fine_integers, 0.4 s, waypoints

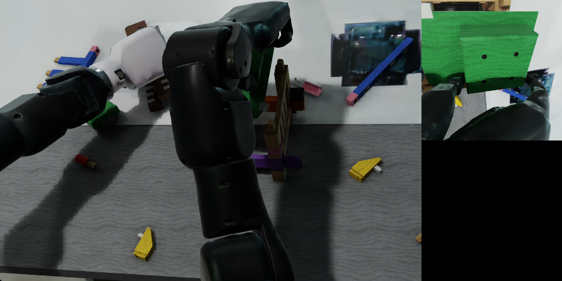R 541 -38 154, 22 -8 -97, 97 -3 23, 73, tips 2 72 175, 4 166 184, -7 91 119, -28 92 121, -46 95 119. L 657 174 39, 63 32 -70, 46 -89 1, 47, tips 14 97 165, 16 166 170, 22 103 108, 41 105 108, 58 110 105. Camera -27 -184 720, 58 25 -77, 16 -97 -19
54140,-3770,15390,21029,20314,1592,7267,227,7202,17508,430,16571,18357,-735,9056,11913,-2752,9233,12148,-4588,9497,11929,65720,17393,3863,-26671,-6564,-11151,4688,1369,9667,16512,1585,16578,17009,2173,10276,10793,4125,10536,10843,5792,10992,10464

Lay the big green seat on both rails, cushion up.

53942,-3755,14753,21050,20334,1557,2853,234,7177,17509,430,16548,18363,-735,9057,11908,-2752,9233,12148,-4588,9497,11928,65704,17305,3894,-26659,-6582,-11143,5234,1370,9722,16504,1588,16498,17016,2173,10276,10793,4125,10536,10842,5792,10991,10464
